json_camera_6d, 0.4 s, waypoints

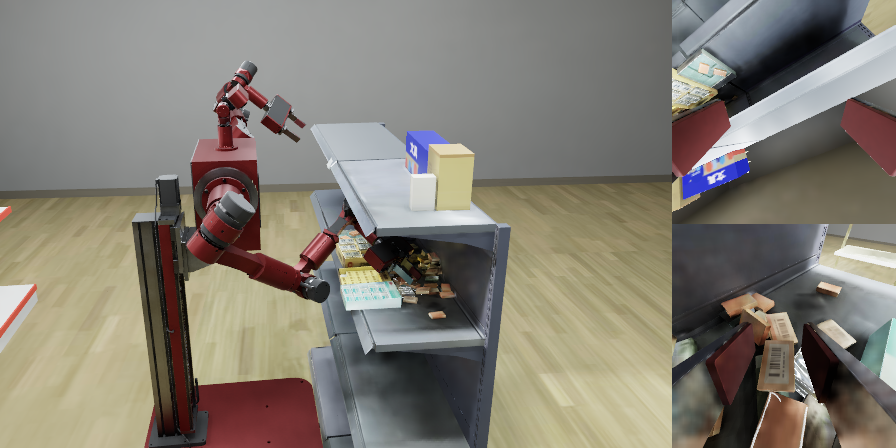R 238 164 1822, 65 66 -37, -67 26 -70, 37. L -143 -357 2282, 76 56 33, 17 -66 73, 92. Camera 818, 0 -94 -34
{"right": {"position": [0.238, 0.164, 1.822], "rotation": [0.366, -0.702, -0.611, -0.667, 0.260, -0.698], "gripper": 0.037}, "left": {"position": [-0.143, -0.357, 2.282], "rotation": [-0.628, 0.503, 0.594, 0.168, -0.657, 0.735], "gripper": 0.092}}

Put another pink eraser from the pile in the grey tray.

{"right": {"position": [0.237, 0.175, 1.827], "rotation": [0.373, -0.702, -0.607, -0.667, 0.253, -0.701], "gripper": 0.013}, "left": {"position": [-0.142, -0.359, 2.283], "rotation": [-0.627, 0.504, 0.594, 0.167, -0.657, 0.735], "gripper": 0.092}}
